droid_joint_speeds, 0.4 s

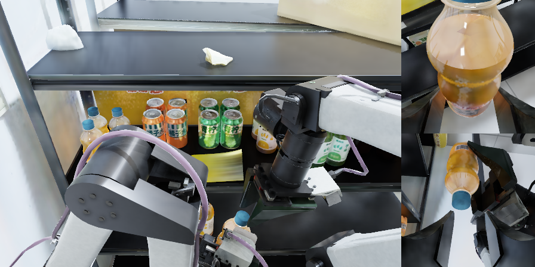R joints 27 59 48 -76 -12 109, 110 -98 424, -6 20 -98, -99 -14 3, 42. L joints -100 119 25 49 -75 -33, 111 -60 285, 92 -35 -19, -38 -91 -18, 61. Camera -243 1 862, 81 -1 -59, -1 -100 0

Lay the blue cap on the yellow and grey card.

[0.04, 0.01, -0.10, 0.13, -0.01, 0.04, 0.52, 0.00, -0.01, 0.00, 0.00, 0.00, 0.00, 0.76]
